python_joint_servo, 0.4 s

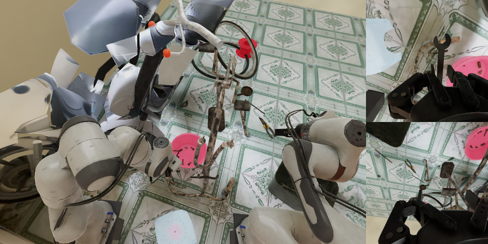R joints -3 -63 -7 -161 -3 128 -9, 351 -446 686, 49 0 -87, -2 100 -1, 88. L joints -58 20 5 -149 -32 168 55, 277 72 274, -4 -6 -100, 98 20 -5, 32. Camera -92 -25 1395, 54 3 -84, 9 -100 2
right.servo_j([-0.058, -1.106, -0.116, -2.814, -0.056, 2.230, -0.162])
right.gripper.move(0.088)
left.servo_j([-1.015, 0.353, 0.089, -2.592, -0.555, 2.934, 0.955])
left.gripper.move(0.032)

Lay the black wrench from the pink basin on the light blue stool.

left.servo_j([-1.202, 0.186, 0.125, -2.733, -0.443, 2.868, 0.714])
left.gripper.move(0.000)
